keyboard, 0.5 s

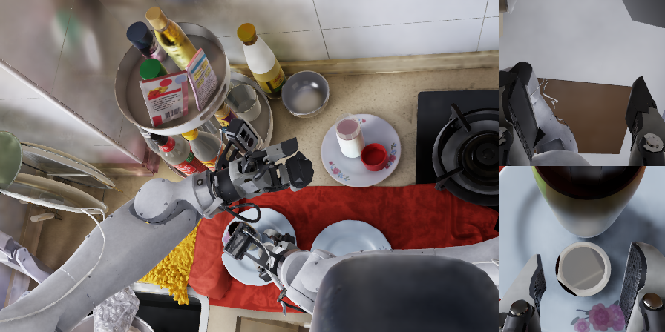R -280 1085 212, -58 71 40, 56 0 83, 56. L -140 773 299, 96 -8 27, -13 -97 19, 60. Camera 1131, -26 90 34, 96 28 0

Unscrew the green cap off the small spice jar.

R> d55 r53 s8 i1 q5 j4
